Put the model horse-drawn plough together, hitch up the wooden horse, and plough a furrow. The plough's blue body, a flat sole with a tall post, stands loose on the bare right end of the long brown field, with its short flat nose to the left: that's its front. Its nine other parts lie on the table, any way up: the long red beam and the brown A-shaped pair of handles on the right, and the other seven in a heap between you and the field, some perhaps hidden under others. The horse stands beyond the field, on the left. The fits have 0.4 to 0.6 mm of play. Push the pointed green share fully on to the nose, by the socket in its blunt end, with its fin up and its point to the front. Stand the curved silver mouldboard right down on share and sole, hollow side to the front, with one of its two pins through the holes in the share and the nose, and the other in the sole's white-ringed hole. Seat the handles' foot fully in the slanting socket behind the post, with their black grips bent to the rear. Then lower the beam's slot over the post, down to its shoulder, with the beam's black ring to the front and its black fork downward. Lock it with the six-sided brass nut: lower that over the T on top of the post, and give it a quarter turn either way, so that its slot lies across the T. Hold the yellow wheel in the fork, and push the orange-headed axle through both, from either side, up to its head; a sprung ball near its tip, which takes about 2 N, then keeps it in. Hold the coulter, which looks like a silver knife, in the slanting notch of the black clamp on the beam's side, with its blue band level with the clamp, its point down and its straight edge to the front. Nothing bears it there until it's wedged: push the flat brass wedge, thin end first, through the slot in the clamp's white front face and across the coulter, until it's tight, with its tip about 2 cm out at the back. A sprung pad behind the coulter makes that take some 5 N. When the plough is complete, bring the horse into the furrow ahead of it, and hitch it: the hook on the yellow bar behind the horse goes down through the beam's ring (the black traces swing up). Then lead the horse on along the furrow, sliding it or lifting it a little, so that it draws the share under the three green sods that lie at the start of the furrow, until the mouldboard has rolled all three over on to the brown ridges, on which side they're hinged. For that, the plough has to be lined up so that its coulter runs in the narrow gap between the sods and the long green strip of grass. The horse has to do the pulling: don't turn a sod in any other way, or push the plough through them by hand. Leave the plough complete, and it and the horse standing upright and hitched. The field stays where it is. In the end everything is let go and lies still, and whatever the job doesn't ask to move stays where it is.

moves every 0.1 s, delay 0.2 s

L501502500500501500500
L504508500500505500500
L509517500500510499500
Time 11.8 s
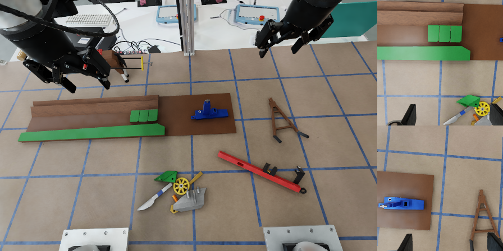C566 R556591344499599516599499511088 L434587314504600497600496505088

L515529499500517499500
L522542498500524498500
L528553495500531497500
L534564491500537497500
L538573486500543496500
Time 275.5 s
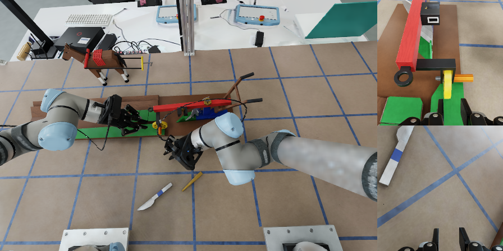C566 R469667287435575489435452559028 L447658322570571505508500400025

R513508438475512473500
R511504453483509479500
R508502470490506486500
R505501482494503492500
R502500491497502496500
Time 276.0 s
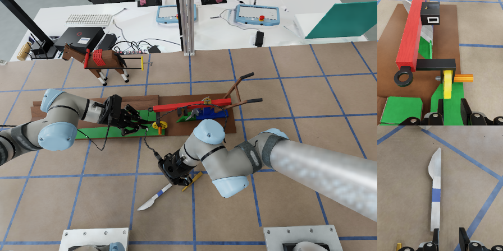C566 R472670267456585471437494578028 L447658322570571505508500400025

R501500496
hold
hold
hold
hold
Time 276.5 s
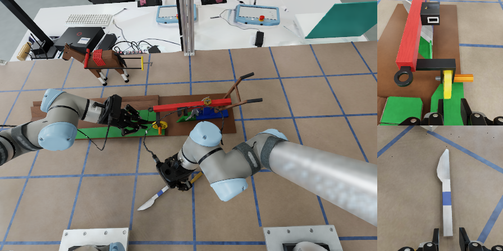C566 R473671263460586468439500579028 L447658322570571505508500400025

R498502500
R497505499
R496507498
R496509497
R497509497
R497509497
R498509497
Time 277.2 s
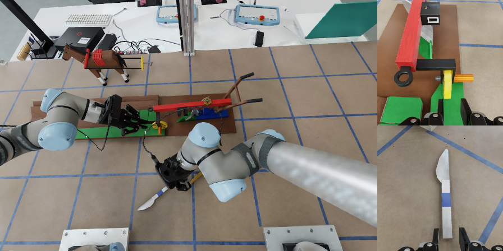C566 R472671263460586469439500579028 L447658322570571505508500400025

R498508497
R498508497
R498507497
R498506497
R498506497
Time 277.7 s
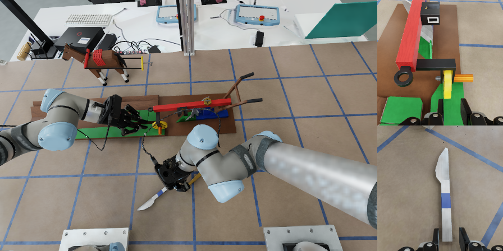C566 R472673263460586469439500579028 L447658322570571505508500400025

R499506497
R499506497
R499506498
R499505498
R499505498
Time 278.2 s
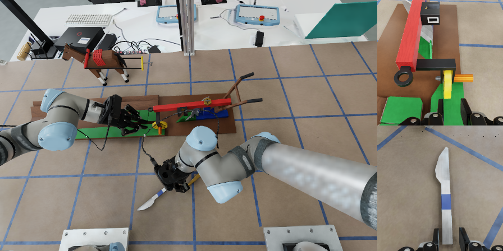C566 R471675262460586469439500579028 L447658322570571505508500400025

R499505498
R499505497
R499505497
R499505497
R499504498
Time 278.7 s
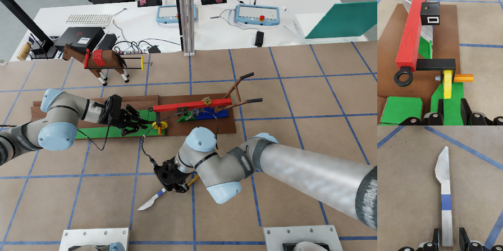C566 R470676262460586469439500579028 L447658322570571505508500400025

R500503498
R500503499
R500502499
R500502499
R500502499
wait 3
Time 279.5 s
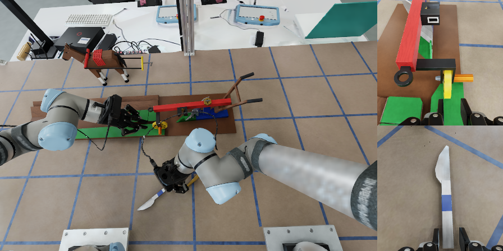C566 R470677261460586469439500579028 L447658322570571505508500400025

hold
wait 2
R500499500501499500472
R500499500501499500472
R500499500501500500472
hold
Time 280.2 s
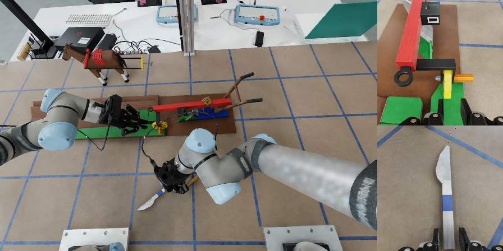C566 R470677261460586468439500579028 L447658322570571505508500400025

R500499501500500500484
R500499501500500500487
R500500500500500500487
R500500500500500500487
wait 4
R500483501
R500466501
R504456510507498498490
R507450518514496497490
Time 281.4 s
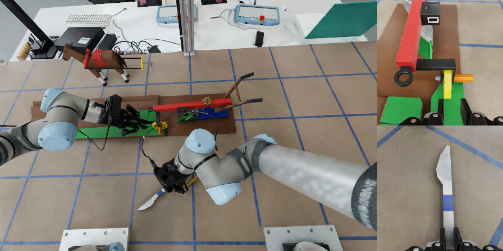C566 R470676261460586469438500579013 L447658322570571505508500400025

R511455526521494495490
R513461531526492494490
R514467535529491494490
R514470537530491494490
R514472538531491494490
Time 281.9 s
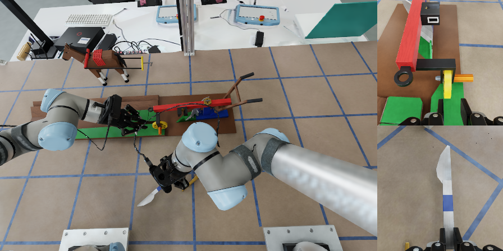C566 R472663267464591481435490575013 L447658322570571505508500400025

R515473537531491493490
R515473537531491493490
R515473537531491493490
R515473538530491493490
R515473538530491493490
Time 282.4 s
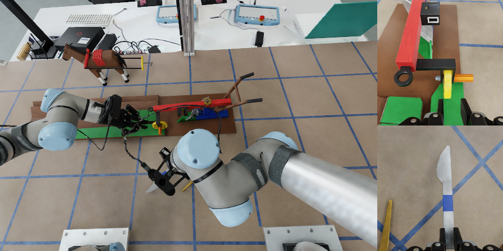C566 R477655278471595508427472563013 L447658322570571505508500400025

R515473538530491494490
R515473537531491494490
R515473537531491494490
R515473537531492493490
R515473537531492493490
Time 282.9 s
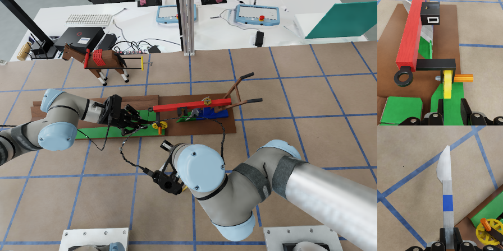C566 R481646290475590535420460544013 L447658322570571505508500400025

R515474537530492493490
R515474536530491493490
R515474536530491493490
R515474536531491493490
R516474537531492493490
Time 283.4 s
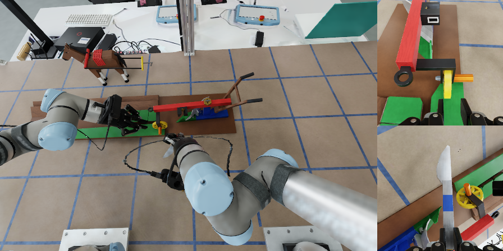C566 R485638302476576561414454523013 L447658322570571505508500400025

R512481528523494494490
R509487519516496496490
R506494510509498497490
R504498505504499499490
R503501502
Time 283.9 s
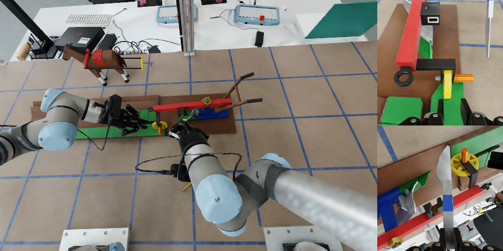C566 R488631311474558577410456503013 L447658322570571505508500400025

R502502501
R501502500
R500502499
hold
hold
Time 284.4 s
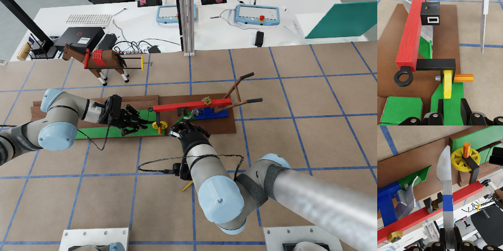C566 R489630312474556579410457502013 L447658322570571505508500400025

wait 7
L500487483
L501475465
L501463448
L501456437
L501465449
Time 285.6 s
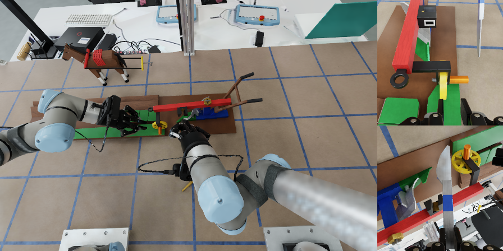C566 R489631312474557578410457502013 L447656319571571505508500400025

L501476463
L501487478
L501494488
L501498494
L500499497
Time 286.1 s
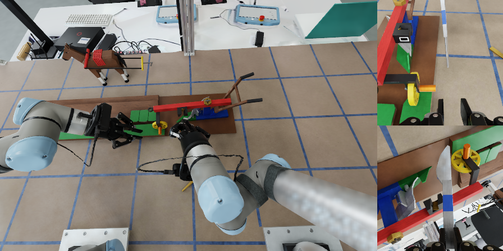C566 R489630312474556578410457502013 L447646306570571505508500400025

hold
hold
hold
R503500502
R512499507499500498490
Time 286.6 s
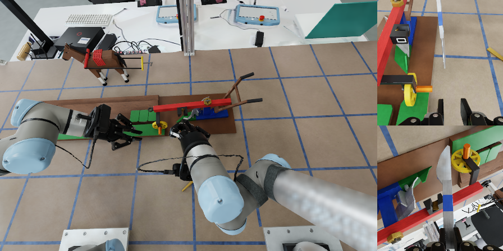C566 R489630312474556578410457502013 L447646305570571505508500400025

R525497513498499497490
R541495519496498496490
R559492524495498495490
R575490527494497495490
R589488526493497495490
R600486522493497496490
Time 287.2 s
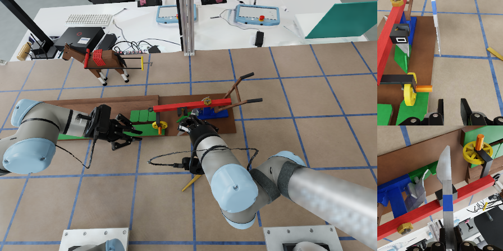C566 R498629316475559577409459502013 L447646305570571505508500400025

R608484515494496497490
R611483507495496498490
R611481498497496500490
R607480490499496501490
R601478484502497503490
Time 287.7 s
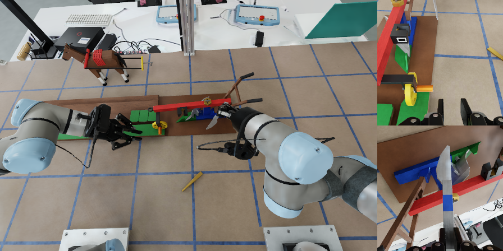C566 R528624323475565572407464501013 L447646305570571505508500400025

R592477480505498504490
R583476478508499504490
R574476477511500504490
R565477478513501504490
R557478481514502503490
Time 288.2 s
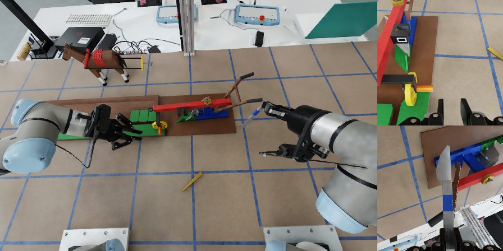C566 R558617319472563573408461497013 L447646305570571505508500400025

R549480484514502502490
R540482487513503501490
R532485490511502501490
R523489493509502500490
R514494495506501500490
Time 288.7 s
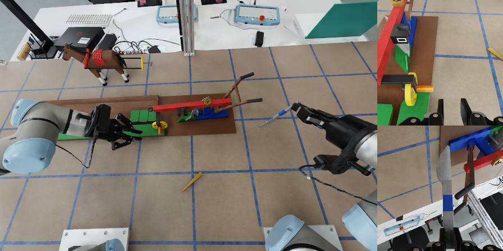C566 R575611314471552581409460494013 L447646305570571505508500400025

R508497497504501500490
R503499498
hold
hold
R500501501
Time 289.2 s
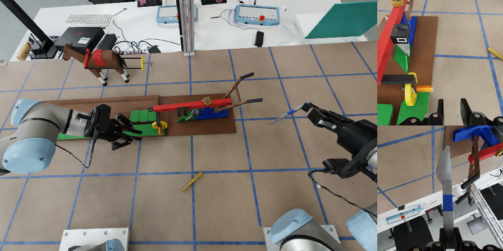C566 R580609312473546584409460492013 L447646305570571505508500400025

R500502505499500500490
R500503510
R499506517498499500490
R498508524
R496511531
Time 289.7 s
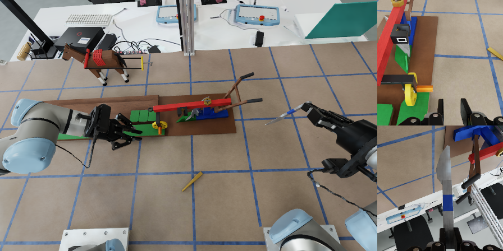C566 R580609313473546585409460492013 L447646305570571505508500400025

R494515536
R490519539
R487522541
R484524539
R482524536
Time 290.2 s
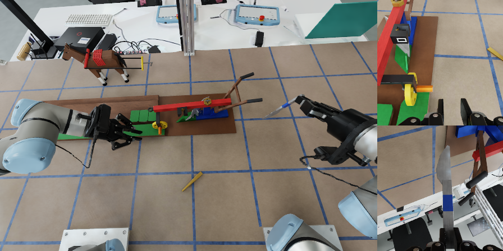C566 R579612322472547584409460492013 L447646305570571505508500400025

R483522530501501501490
R485517523
R490512515
R493507509
R496504505
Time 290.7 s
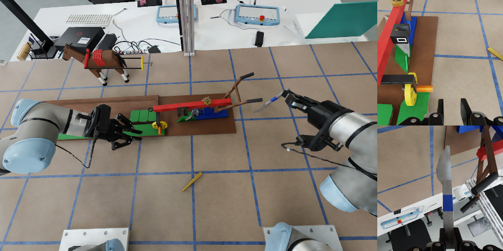C566 R574619331472546584409460492013 L447646305570571505508500400025

R498502503
R499501502
hold
hold
L502501499500502501500
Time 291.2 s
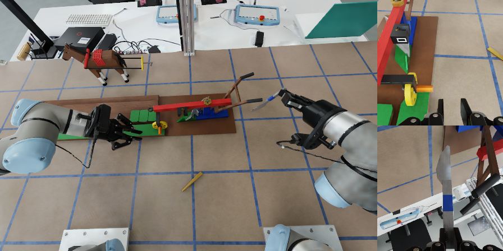C566 R573620333473546584409459492013 L447646305570571505508500400025

L507504497502507502500
L514508494504514505500
L523512490507524507500
L532517485510534510500
L540521481514544512500
